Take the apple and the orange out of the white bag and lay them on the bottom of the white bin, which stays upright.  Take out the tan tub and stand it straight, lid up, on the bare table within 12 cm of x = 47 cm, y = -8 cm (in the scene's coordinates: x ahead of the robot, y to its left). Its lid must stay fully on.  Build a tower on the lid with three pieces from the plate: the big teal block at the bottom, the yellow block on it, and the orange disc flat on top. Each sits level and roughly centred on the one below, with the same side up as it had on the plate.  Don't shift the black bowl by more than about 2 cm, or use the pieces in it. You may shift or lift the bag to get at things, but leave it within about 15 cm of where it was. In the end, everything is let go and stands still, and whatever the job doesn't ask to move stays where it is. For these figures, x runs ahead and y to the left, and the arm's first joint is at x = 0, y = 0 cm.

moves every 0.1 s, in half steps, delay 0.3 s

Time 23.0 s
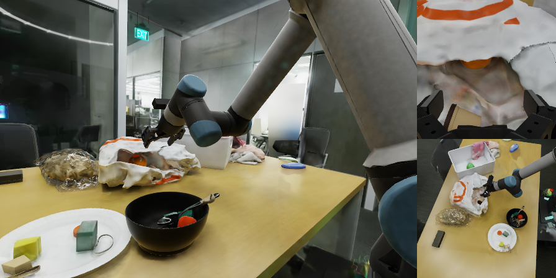C507 R456536435454568557577498564085

R513504471
R508504484
R506504491
R502504493
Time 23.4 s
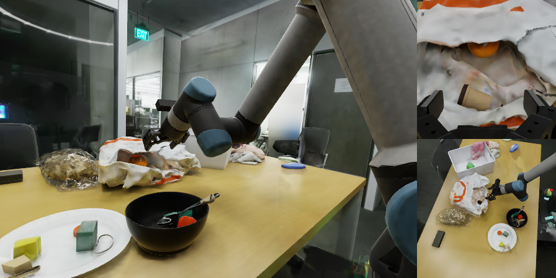C507 R460536425451564559577500564085

R502504496
hold
hold
hold
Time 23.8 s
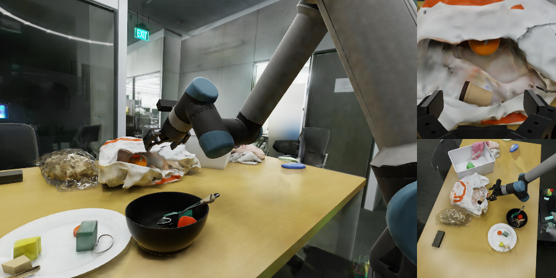C507 R460537424451564559577500564085

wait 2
R492506509
R487512517
R481518524
R475524531499500498500
R473526535
R473528537498500497500
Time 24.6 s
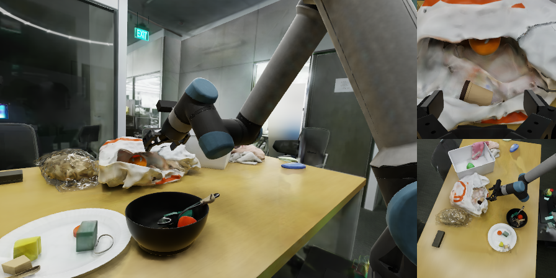C507 R460537424451564559577500564085

R473528537
R476528538
R477528537
R476528538498500497500
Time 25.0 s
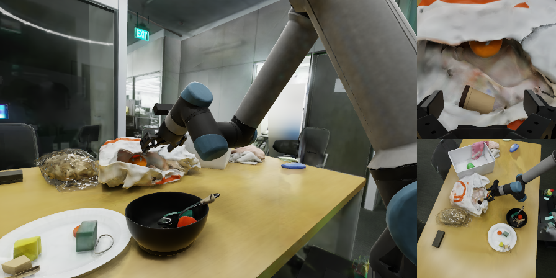C507 R456540428451565558577500564085

R476528538
R476530538
R474530539
R475530541496500498500
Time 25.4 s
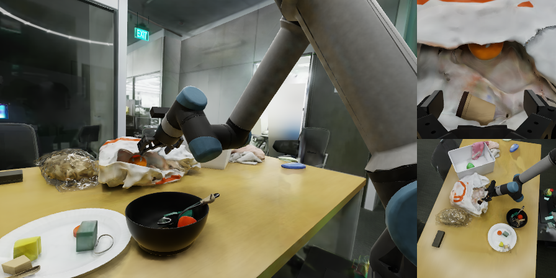C507 R454543431452566558577500564085

R475530541
R476528538
R476528538
R476528538
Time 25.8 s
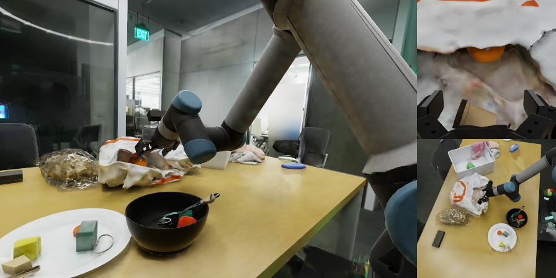C507 R450546435452566557577500564085

R476530538498500497500
R477530539
R477530539
R477530539
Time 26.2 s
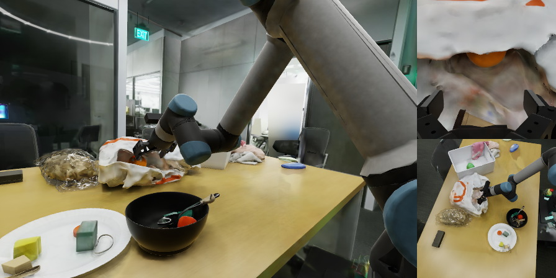C507 R447549439452567557576500564085

R475530541
R476530538498500497500
R476528538
R476528538
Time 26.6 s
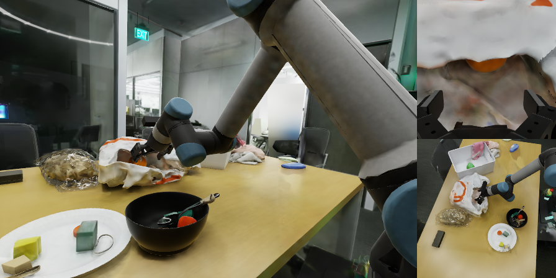C507 R444552442452568556576500565085

R475528541
R475526541500500500500
R474526542
R474526542
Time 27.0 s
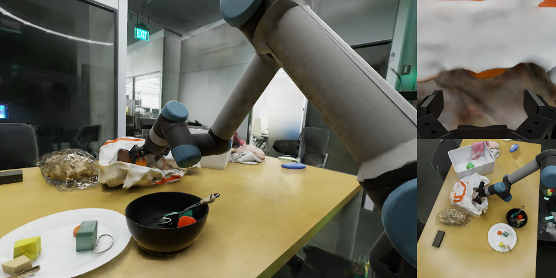C507 R440555447453569555576500565085

R474526542
R476526538
R476524538501500502500
R477524537
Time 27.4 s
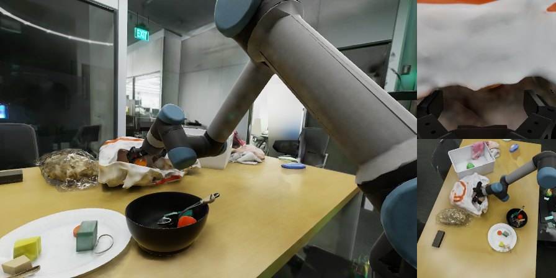C507 R437557450453568555576500565085

R479522535
R480520534503500500500
R482518530
R484516529
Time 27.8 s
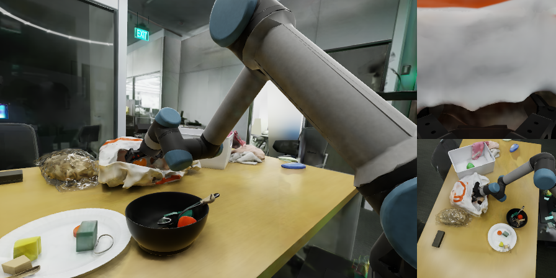C507 R434559454452568556576500565085

R486516525503500500500
R488514524
R489514523
R491512522
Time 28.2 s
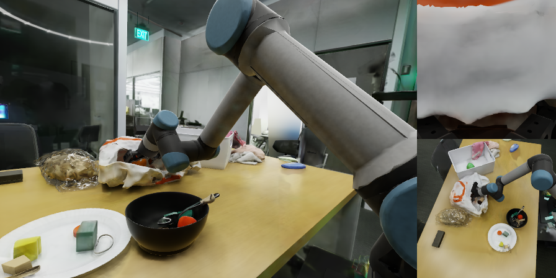C507 R432561457452567556576500565085

R493512520
R493512518
R495512516
R495512516501502502500
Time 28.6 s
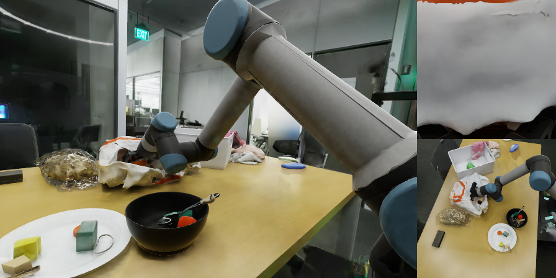C507 R430562459451567557576500565085

R496510515
R496510515
R498508514
R498508514
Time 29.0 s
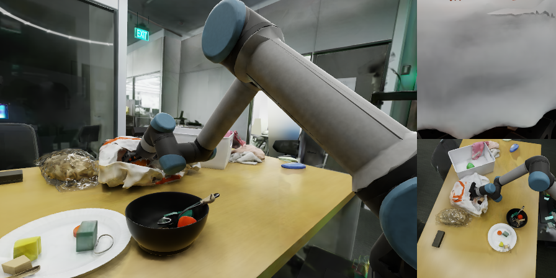C507 R429563461451566557576500565085

R498508514
R498508514
R499508513
R498510511
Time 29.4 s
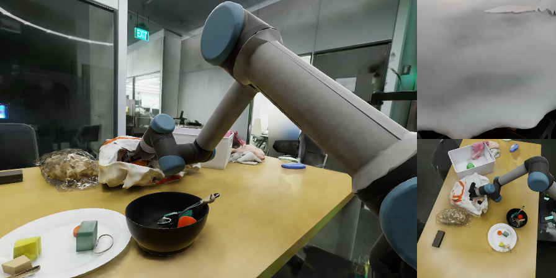C507 R428563461451566557576500565085

R498510511
R498510511
R499510513
R500508510
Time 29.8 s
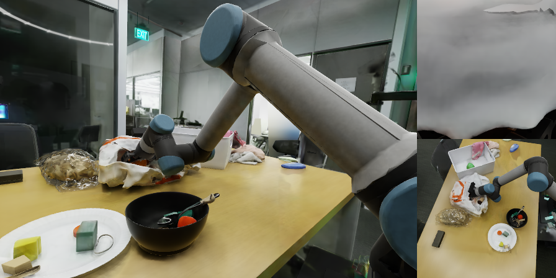C507 R427563462451566557576500565085

R500508510
R502508509
R502508509
R503508508
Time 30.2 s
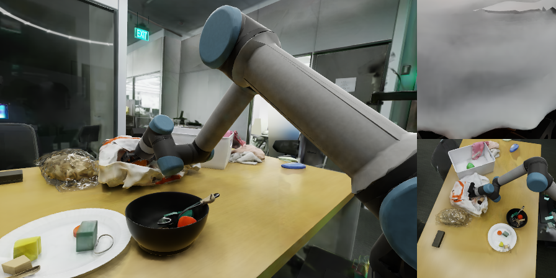C507 R427564463451566557576500565085

R503508508
R503506508
R502504506
R502502503
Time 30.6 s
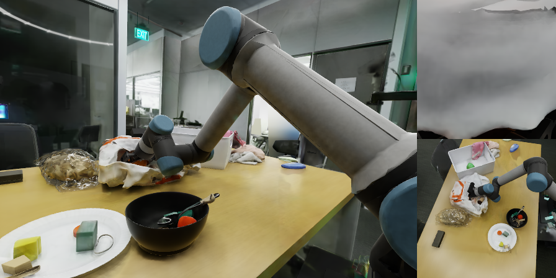C507 R427564463451566557576500565085

hold
hold
R499500498500500500460
R499500498500498500460
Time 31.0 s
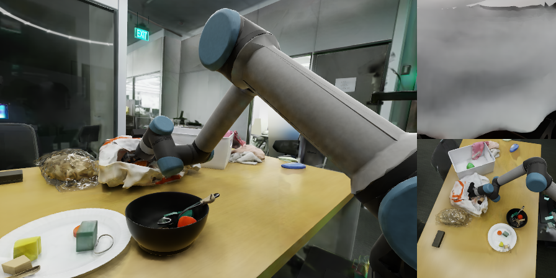C507 R427565464451566557576500565085

R499500498500498500460
hold
R499500498500500500460
R500500500500500500460
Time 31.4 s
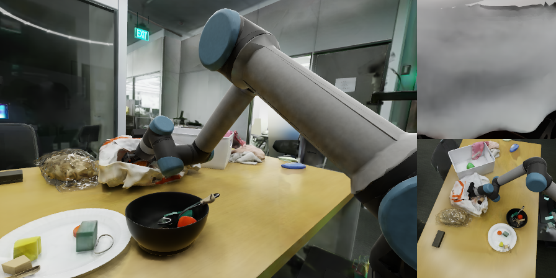C507 R427565464451566557576500565072

R500500500500500500460
R500500500500500500460
hold
hold
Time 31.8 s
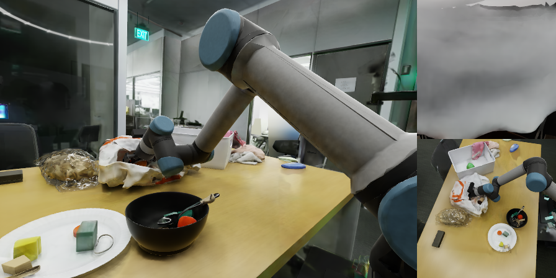C507 R427565464451566557576500565071

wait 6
R507496490
R516492481
R523486473499500498490
R526482468
R528480464498500497490
R528478464
R530476463
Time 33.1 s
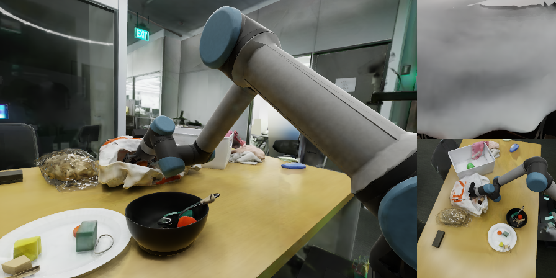C507 R428565463451566557576500565071

R525476467499500498490
R524476465497500500490
R526476464496500498490
R526476461
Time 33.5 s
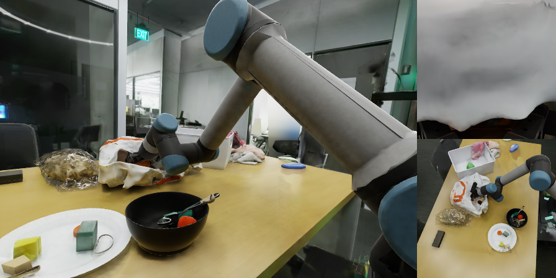C507 R433563458452568556576500565070

R528478460496500498490
R528478460496500498490
R528478460495500496490
R528478460
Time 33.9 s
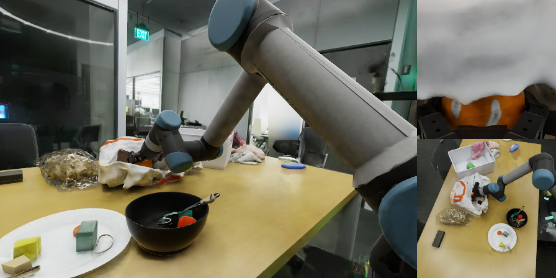C507 R436561455453569555576500565070

R524480462
R522476466
R521470467499498498490
R520464470
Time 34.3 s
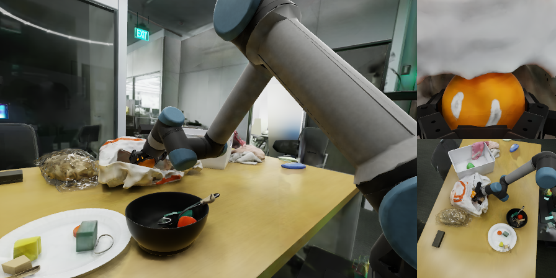C507 R439560451454571554576500565070

R520460470
R520458470
R520456470
R520456470499500498490
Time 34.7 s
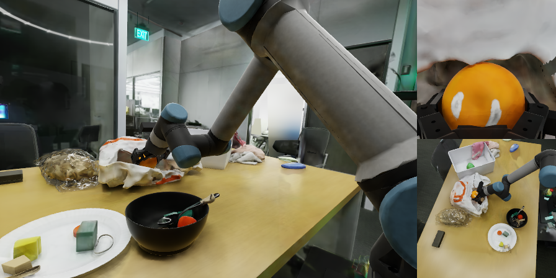C507 R442557447455571553576500565070

R514464475
R510460480
R507458485
R503452488
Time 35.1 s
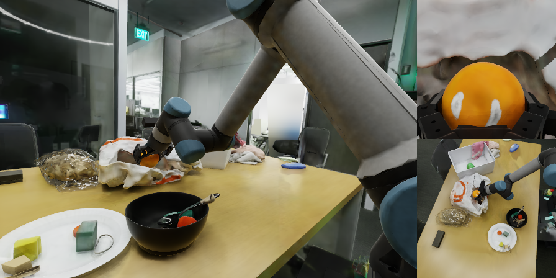C507 R445553444455572553576500565070

R503448490
R501446492
R501444492
R500444493
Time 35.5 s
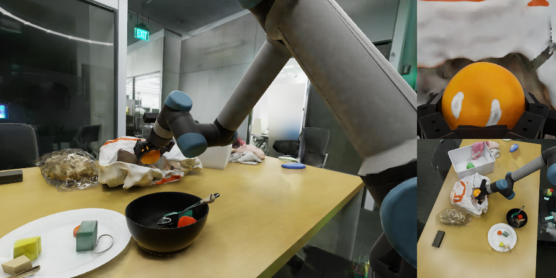C507 R446549443455572553576500565070

R500450493
R500450493
R499448496
R498446497
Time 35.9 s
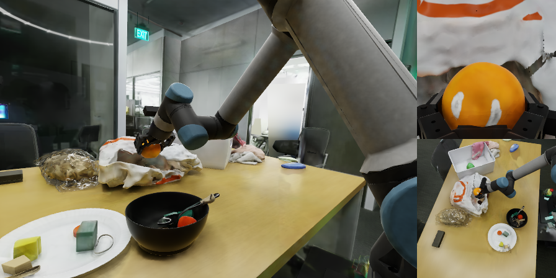C507 R446542442455572553576500565070

R498442497
R496440498
R496440498
R496440498
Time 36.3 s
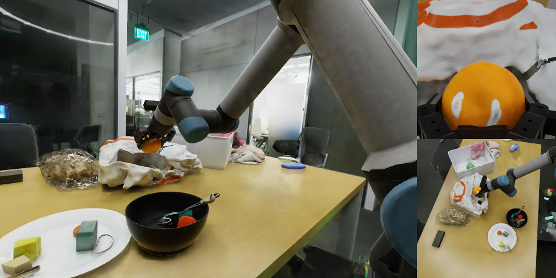C507 R447538442456573553576500565070

R496444498
R496456498
R496466498
R496476498
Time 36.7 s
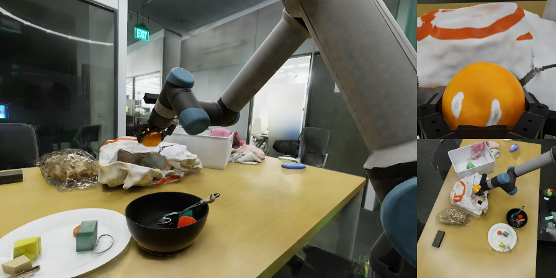C507 R447532442456573552576500565070

R496482498
R496486498
R496488498
R496488498
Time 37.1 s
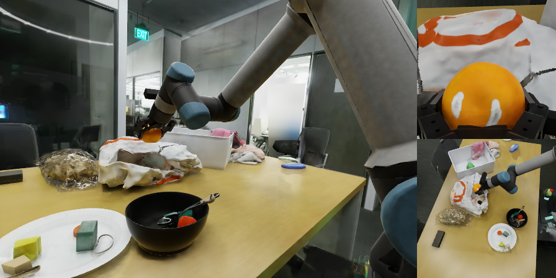C507 R447529442456573552576500565070

R497492500
R499494498
hold
hold
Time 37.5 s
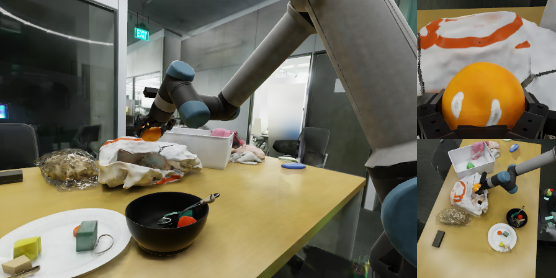C507 R446528442455572553576500565070

hold
hold
R500504500
R501504502
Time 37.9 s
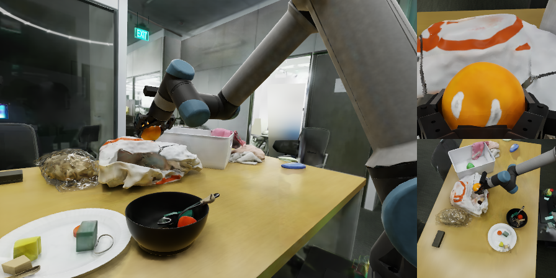C507 R446527441455572553576500565070

R501504502
R500504500
R500504500
R503504508
R510502530496500495490
R520498565495502489490
R538494606491502484490
R558486646486504478490
R580478677481504474490
R607470699476506471490
R632462711471506471490
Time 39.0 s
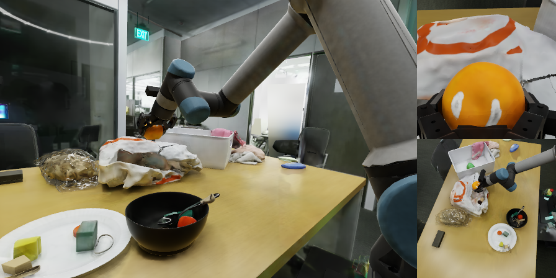C507 R448527448458575552576498564070

R657452710469506471490
R627460660475504479490
R640454650473504480490
R651450638473504483490
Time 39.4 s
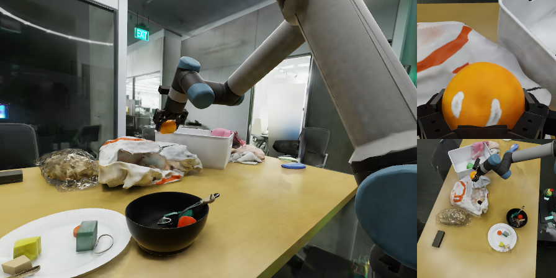C507 R461523473470584544578495563070

R666444631471504484490
R673440621471504487490
R665442602472504489490
R642450579476502491490
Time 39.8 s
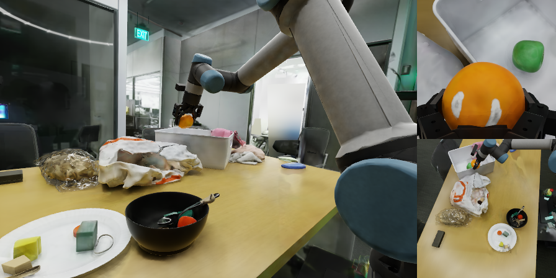C507 R476518489477590536578495562070

R609462557481502494490
R572476534488502497490
R543486521493500498490
R523494511
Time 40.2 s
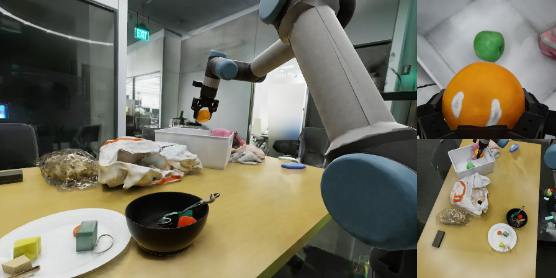C507 R495511502482595526579498561070

R512498506
R506500505
R505502504
R504502505
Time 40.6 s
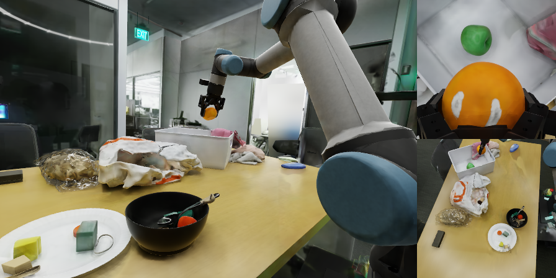C507 R502508505483596522579500561070

R502502503
hold
hold
hold
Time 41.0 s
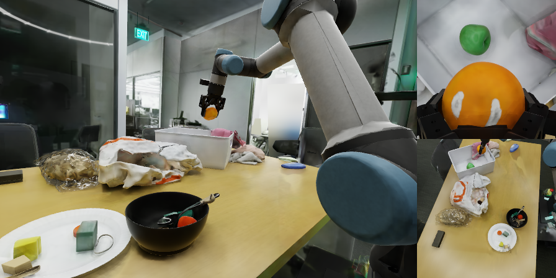C507 R502508506483596522579500561070

hold
R499524506
R502586523
R507670540
R513754548
R513722538
R520754530
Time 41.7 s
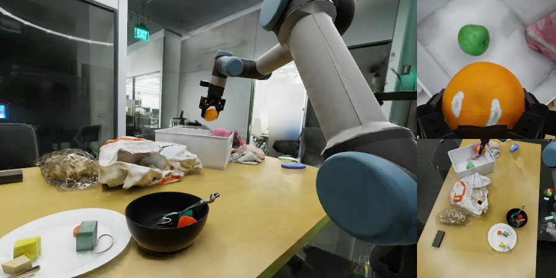C507 R502512507483596522579500561070

R522748516
R520718507
R516660501
R510602497
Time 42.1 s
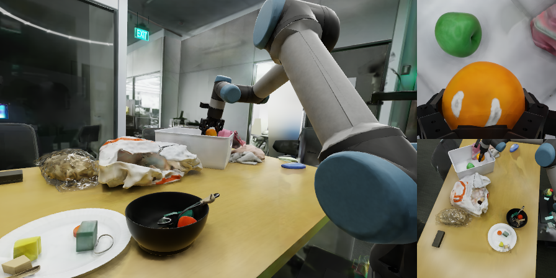C507 R504539512483596522579500561070

R506556495
R504530495
R502514496
hold
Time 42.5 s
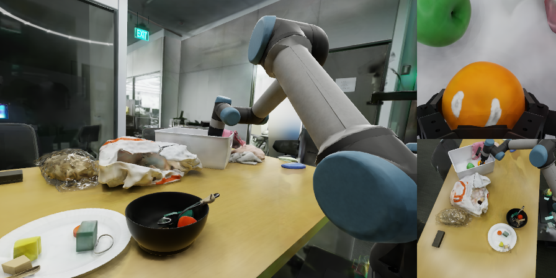C507 R506561513483596522579500561070

R500494500
R500490500
R500490500
R498490501
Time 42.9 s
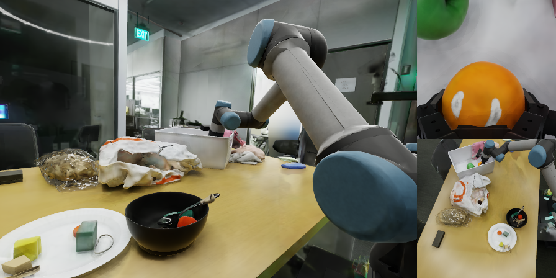C507 R506564513483596522579500561070

R498490501
R500488503
R498490504
R498490504
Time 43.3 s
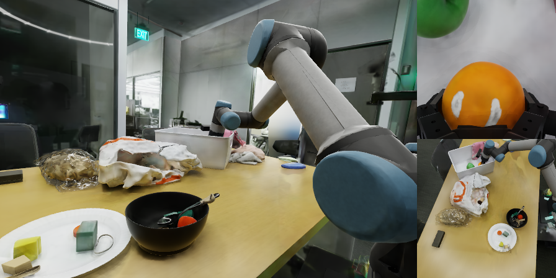C507 R506564513484596521579500561070

R500494503
hold
hold
hold
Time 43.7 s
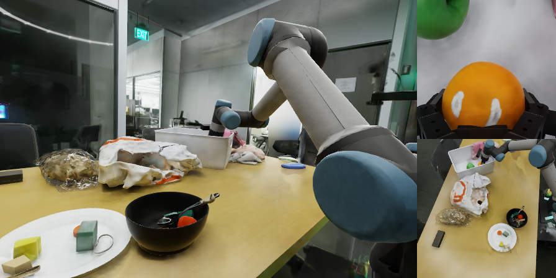C507 R506563513484596521579500561070

hold
hold
R500502500500500500515
R500502500500500500515
R500502500500500500515
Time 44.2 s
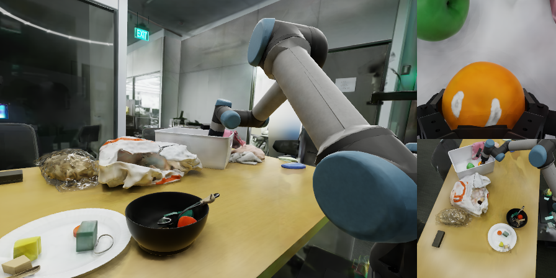C507 R506563513483596522579500561070

R499502498500500500515
R499502498500500500510
R500504497
R500504497
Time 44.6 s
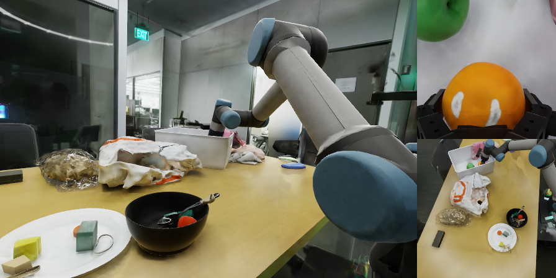C507 R506562513483596522579500561080

R500504497
hold
hold
hold
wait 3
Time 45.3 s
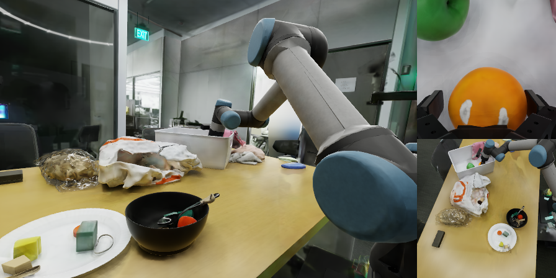C507 R506563513483596522579500561085

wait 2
R497474500
R490408497
R483322490
R478246477
R481276477
R482266466
R487304465
R491356472
